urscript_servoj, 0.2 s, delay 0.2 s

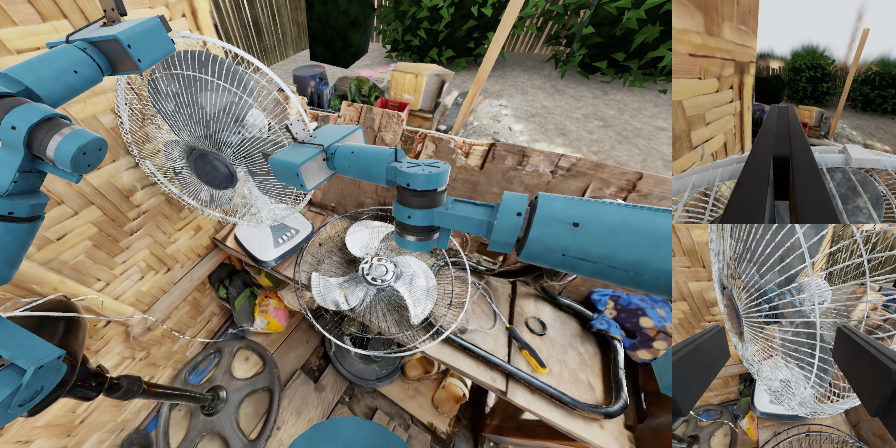R joints 163 -100 -5 52 3 -11 -103, 660 178 488, 57 78 -25, 81 -59 1, 69. L joints -123 -77 116 -101 20 40 -42, 773 398 668, 99 -8 8, -8 -100 4, 0. Camera 270 4 727, 64 14 -76, 13 -99 -7
servoj([2.8472, -1.7472, -0.0932, 0.9103, 0.0523, -0.1837, -1.7986]) # right
rq_move(12) # right
servoj([-2.1483, -1.3482, 2.0291, -1.7659, 0.3543, 0.6953, -0.7319]) # left
rq_move(255) # left

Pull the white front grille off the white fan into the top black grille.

servoj([2.8444, -1.7463, -0.0949, 0.9109, 0.0521, -0.1836, -1.7990]) # right
rq_move(14) # right
servoj([-2.1441, -1.3561, 2.0245, -1.7562, 0.3616, 0.6859, -0.7349]) # left
